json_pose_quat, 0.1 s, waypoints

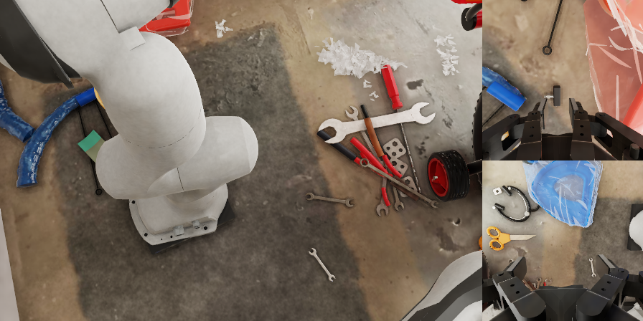R 326 -211 320, -1 -2 -100, -100 0 1, 85. L -93 615 88, 3 1 -100, 65 76 2, 28. Camera 16 -5 1072, 10 23 -97, 92 -40 0
{"right": {"position": [0.326, -0.211, 0.320], "rotation": [0.010, 0.708, -0.706, 0.001], "gripper": 0.085}, "left": {"position": [-0.093, 0.615, 0.088], "rotation": [0.011, 0.348, 0.937, 0.007], "gripper": 0.028}}

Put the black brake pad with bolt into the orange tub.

{"left": {"position": [-0.104, 0.618, 0.048], "rotation": [-0.003, 0.350, 0.937, -0.001]}}
